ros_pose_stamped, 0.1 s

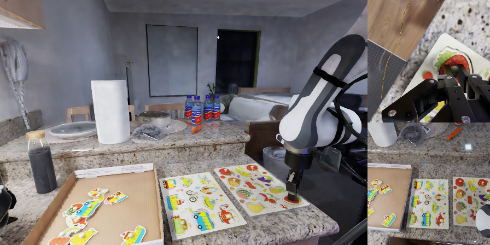R 318 -143 23, 0 -1 -100, -35 94 -1, 12. Camera 10 421 413, 87 -43 -25, -44 -90 0
pose: {position: {x: 0.3180, y: -0.1425, z: 0.0227}, orientation: {x: 0.178, y: -0.984, z: 0.003, w: 0.001}}
gripper: {position: 0.0123}

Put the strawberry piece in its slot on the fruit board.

pose: {position: {x: 0.3178, y: -0.1413, z: 0.0255}, orientation: {x: 0.180, y: -0.984, z: 0.002, w: 0.005}}
gripper: {position: 0.0001}
